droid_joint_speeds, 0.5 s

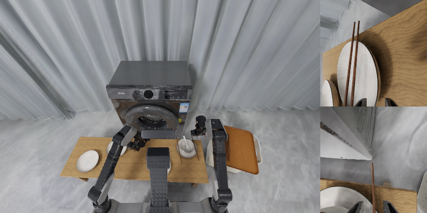R joints 1 121 -84 20 9 -3, 434 -305 396, 16 15 -98, 8 -99 -13, 18. L joints -29 134 -83 37 52 -27, 343 272 368, 12 70 -71, -12 -70 -71, 16. Camera -90 -29 1393, 66 2 -75, 0 -100 -3

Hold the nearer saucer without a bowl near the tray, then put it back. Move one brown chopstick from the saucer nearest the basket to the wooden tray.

[0.03, 0.19, -0.10, -0.09, -0.01, -0.01, 0.79, 0.11, 0.07, 0.08, -0.29, -0.01, 0.18, 0.81]
